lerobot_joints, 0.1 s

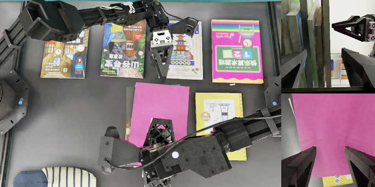R joints 21 23 -15 -6 85 27, -145 -30 170, 12 0 -99, 99 -9 12, 37. L joints 29 58 -30 -81 107 30, 65 -51 133, -99 -17 0, 0 1 100, 45. Camera -169 0 809, 25 2 -97, 2 -100 -2
{"right_j1.pos": 20.9, "right_j2.pos": 22.9, "right_j3.pos": -15.3, "right_j4.pos": -6.2, "right_j5.pos": 85.1, "right_j6.pos": 27.1, "right_grip.pos": 61, "left_j1.pos": 29.1, "left_j2.pos": 58.0, "left_j3.pos": -29.9, "left_j4.pos": -80.9, "left_j5.pos": 107.1, "left_j6.pos": 29.6, "left_grip.pos": 75}

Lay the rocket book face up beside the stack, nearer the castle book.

{"right_j1.pos": 23.4, "right_j2.pos": 24.8, "right_j3.pos": -18.6, "right_j4.pos": -5.9, "right_j5.pos": 86.1, "right_j6.pos": 29.0, "right_grip.pos": 60, "left_j1.pos": 29.1, "left_j2.pos": 58.0, "left_j3.pos": -29.9, "left_j4.pos": -80.9, "left_j5.pos": 107.1, "left_j6.pos": 29.6, "left_grip.pos": 75}
